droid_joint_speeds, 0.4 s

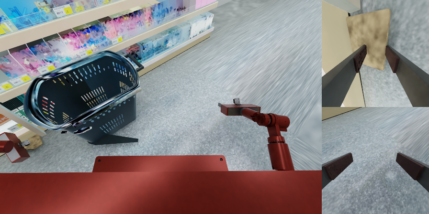R joints 112 -77 -86 -77 16 53 -8, 600 -412 191, 73 -2 -68, 0 -100 2, 94. L joints -92 -41 123 -48 -50 24 52, 397 813 28, 29 25 -93, -70 -61 -38, 38. Torso joints 121. Base. Camera 114 -1 882, 56 0 -83, -1 -100 0

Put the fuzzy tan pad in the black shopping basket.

[0.00, 0.00, 0.00, 0.00, 0.00, 0.00, 0.00, 0.00, 0.84, -0.28, -1.04, -0.76, 2.07, -0.07, -1.32, 0.62, 0.000, 0.000, 0.000, 0.002]
